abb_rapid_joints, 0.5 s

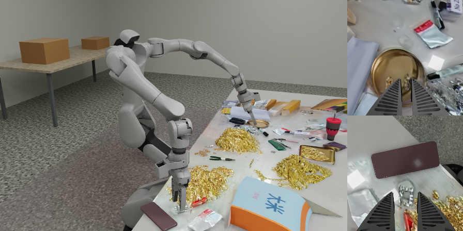R joints 26 -66 -148 -76 -128 37 -44, 196 -543 41, 0 0 -100, -68 73 0, 60. L joints -10 48 138 -53 -131 33 12, 390 536 31, 37 19 -91, 27 -96 -9, 24. Base. Camera 555 -1638 849, -31 89 -34, 94 33 0
T_ROB_R: MoveAbsJ [26.4,-65.7,-148.3,-76.2,-127.8,36.6,-44.3], vmax, fine, tool0;
T_ROB_R: g_MoveTo 60.5;
T_ROB_L: MoveAbsJ [-9.5,48.4,138.3,-52.5,-130.8,33.1,12.1], vmax, fine, tool0;
T_ROB_L: g_MoveTo 23.9;
Set_base [0.0,0.0,0.0];

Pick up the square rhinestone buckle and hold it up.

T_ROB_R: MoveAbsJ [24.7,-65.8,-148.2,-75.8,-127.3,35.5,-43.1], vmax, fine, tool0;
T_ROB_L: g_MoveTo 24.0;
